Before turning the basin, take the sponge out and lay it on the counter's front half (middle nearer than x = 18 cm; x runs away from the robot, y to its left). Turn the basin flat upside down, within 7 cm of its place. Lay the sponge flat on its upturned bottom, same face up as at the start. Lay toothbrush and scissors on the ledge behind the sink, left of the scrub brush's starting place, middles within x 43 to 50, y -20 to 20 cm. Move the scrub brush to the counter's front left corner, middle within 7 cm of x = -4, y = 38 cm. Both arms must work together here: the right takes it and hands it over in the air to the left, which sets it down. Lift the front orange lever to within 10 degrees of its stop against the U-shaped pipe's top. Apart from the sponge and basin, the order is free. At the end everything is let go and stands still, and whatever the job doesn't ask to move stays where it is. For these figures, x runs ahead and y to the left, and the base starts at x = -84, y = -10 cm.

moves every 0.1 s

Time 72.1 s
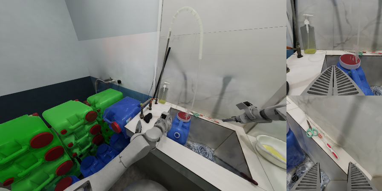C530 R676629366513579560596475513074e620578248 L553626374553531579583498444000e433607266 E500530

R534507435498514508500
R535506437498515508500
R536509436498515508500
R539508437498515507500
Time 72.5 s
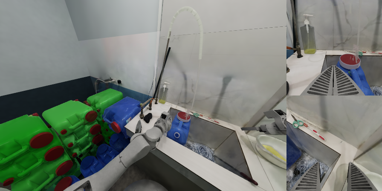C530 R692629342517580557599485492074e621577239 L553626374553531579583498444000e433607266 E500530

R539510436498516507500
R539509437499516508500
R539512440499515508500
R540514443499515507500
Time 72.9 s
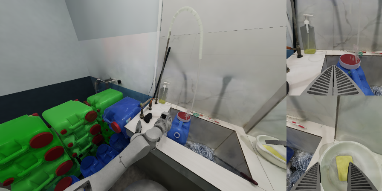C530 R710633317521583552595495470074e622576234 L553626374553531579583498444000e433607266 E500530

R530522468500510505500
R520531490500505503500
R511524504
R504513510
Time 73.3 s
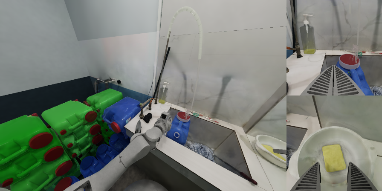C530 R717644311522584549593497463074e623575238 L553626374553531579583498444000e433607266 E500530

R500504509
R500499505
R499498503
R498498503
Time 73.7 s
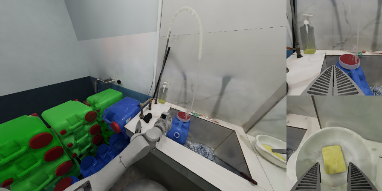C530 R718645312522584550593497463074e622575240 L553626374553531579583498444000e433607266 E500530

R498498503
R498498503
R499499502
hold
